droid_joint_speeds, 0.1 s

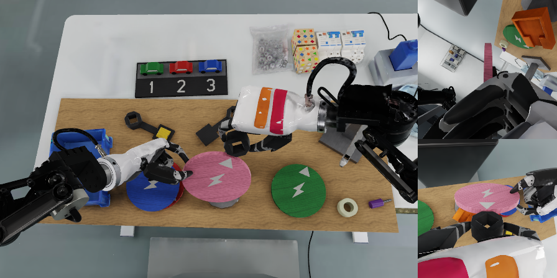R joints 64 -27 30 74 -112 16 38, 379 15 297, -25 38 -89, 14 92 36, 44, tips -25 113 190, -27 174 197, -32 130 140, -50 131 138, -69 135 136. L joints -55 51 -14 -111 20 9 34, 337 97 240, -15 -92 -36, 87 5 -50, 10, tips 24 131 187, 25 164 192, 33 132 139, 50 134 137, 68 137 135. Camera 174 23 875, 34 7 -94, 9 -100 -4

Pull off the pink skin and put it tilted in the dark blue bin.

[0.00, 0.00, 0.00, 0.00, 0.00, 0.00, 0.01, 0.28, -0.007, -0.077, 0.007, -0.007, 0.076, 0.010, 0.000, 0.000, 0.000, 0.000, 0.000, 0.000, 0.000, 0.000, 0.000, -0.01, -0.01, 0.00, 0.00, 0.00, 0.00, -0.02, 1.00, 0.000, 0.000, 0.000, 0.000, 0.000, 0.000, 0.000, 0.000, 0.000, 0.000, 0.000, 0.000, 0.000, 0.000, 0.000]
